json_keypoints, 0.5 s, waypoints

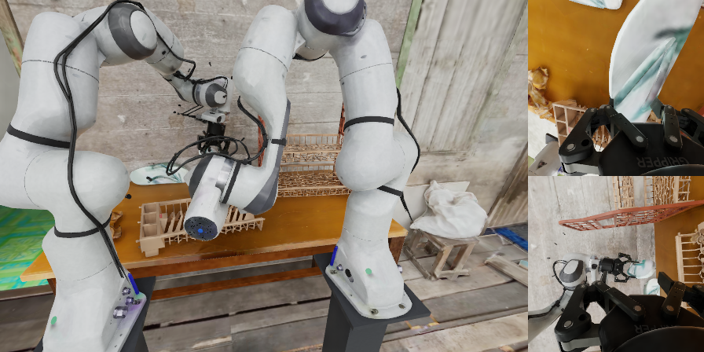R 284 16 240, 98 -19 -1, 2 12 -99, 88. L 558 73 181, -6 25 -97, 28 -92 -26, 66. Camera -465 33 535, 90 -18 -40, -19 -98 0
{"right": {"points": [166.3, 39.3, 240.4, 283.2, 10.1, 293.3, 285.0, 22.6, 186.1]}, "left": {"points": [564.5, 42.7, 297.0, 569.8, 33.1, 169.9, 545.3, 112.9, 192.2]}}

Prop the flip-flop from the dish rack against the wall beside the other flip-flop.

{"right": {"points": [165.7, 39.5, 240.6, 282.8, 10.5, 293.3, 284.3, 23.1, 186.1]}, "left": {"points": [561.6, 30.3, 267.3, 597.3, 47.1, 151.6, 613.6, 85.9, 171.6]}}
